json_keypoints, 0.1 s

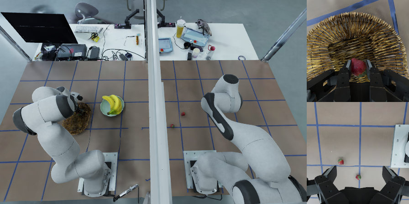R 329 -372 321, -1 -1 -100, -100 -1 1, 85. L 444 578 40, -3 -1 -100, -32 -95 2, 27. Camera -101 12 1244, 47 -3 -88, -2 -100 2
{"right": {"points": [331.0, -370.9, 440.6, 381.7, -371.1, 319.9, 276.8, -372.5, 321.4]}, "left": {"points": [447.8, 579.5, 160.0, 436.4, 556.2, 40.5, 451.2, 600.6, 39.6]}}

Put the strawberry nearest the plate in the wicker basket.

{"left": {"points": [459.9, 584.3, 154.8, 456.1, 574.3, 34.9, 462.5, 593.2, 34.8]}}
